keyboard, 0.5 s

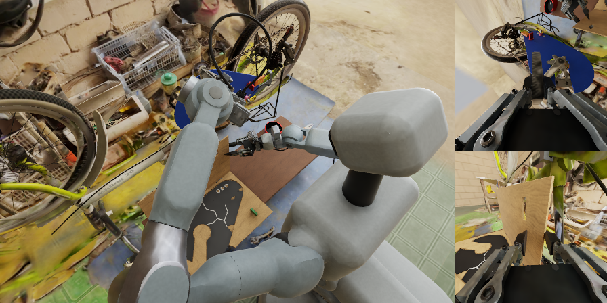R -9 1079 707, -98 15 -15, -16 -5 99, 35. L -23 613 633, 5 59 80, -55 69 -47, 16. Camera 1436, 0 84 55, 100 0 0

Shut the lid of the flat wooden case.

R> d43 r2 s46 i15 q4 j3 x1 L> d38 f9 w33 e2 l4 x16
